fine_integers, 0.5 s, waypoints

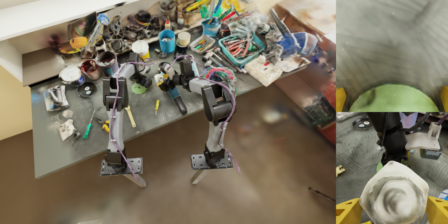R 434 4 147, 38 82 -42, 90 -43 -2, 60. L 535 131 13, 28 -18 -94, -55 -83 0, 93. Camera -197 -13 925, 48 -1 -88, -6 -100 -2
43368,372,14696,-19002,-11897,-11979,6017,53470,13097,1294,28763,-8629,4953,9276

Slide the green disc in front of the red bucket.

43378,448,14758,-19001,-11898,-11982,1994,51533,16052,1316,27920,-10601,4372,9300
